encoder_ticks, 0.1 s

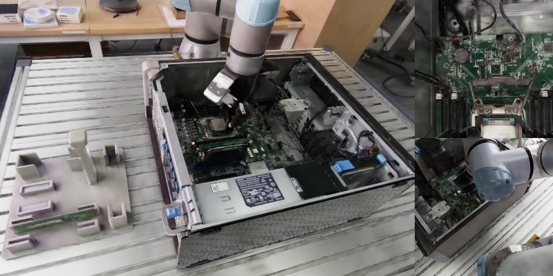R joints 63 -95 147 -142 -90 64, 330 -20 44, 0 -3 -100, 100 -1 0, 44. Camera 768 -270 512, -62 29 -73, 29 95 13
2769,966,3718,433,1021,2779,44

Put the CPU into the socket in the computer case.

2769,963,3717,436,1021,2777,59
